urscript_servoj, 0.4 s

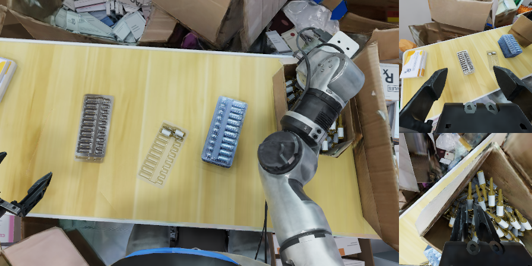R joints -77 0 -69 34 -18 77 -34, 377 -221 89, 25 -23 -94, -65 -76 1, 9. L joints 35 44 73 -44 -42 64 -60, 166 281 207, 75 -32 -58, -37 -93 4, 81. Camera 113 -3 753, 22 1 -98, 4 -100 0
servoj([-1.3357, 0.0007, -1.2083, 0.5959, -0.3145, 1.3526, -0.5879]) # right
rq_move(228) # right
servoj([0.6101, 0.7753, 1.2769, -0.7668, -0.7385, 1.1140, -1.0483]) # left
rq_move(3) # left

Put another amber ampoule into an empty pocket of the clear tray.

servoj([-1.4948, 0.1049, -1.3310, 0.4477, -0.3680, 1.4154, -0.8103]) # right
rq_move(246) # right
rq_move(0) # left
